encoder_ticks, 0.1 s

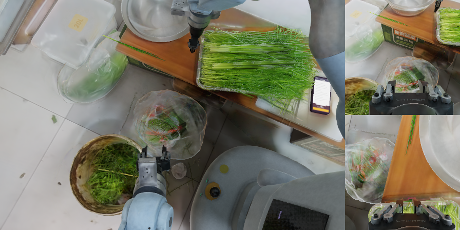R joints -123 -68 11 82 138 -16 -27, 441 -462 135, 1 2 -100, 23 -97 -2, 20. L joints -46 -57 98 -118 -103 20 -19, 398 -50 233, 26 -51 -82, -89 -45 0, 49. Camera 311 8 1010, 10 -22 -97, -91 -42 0
645,1276,2175,2986,3616,1870,1744,20,1522,1399,3167,704,879,2275,1837,49

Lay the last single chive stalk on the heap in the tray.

652,1309,2218,3033,3665,1956,1839,21,1522,1399,3167,704,879,2275,1837,50
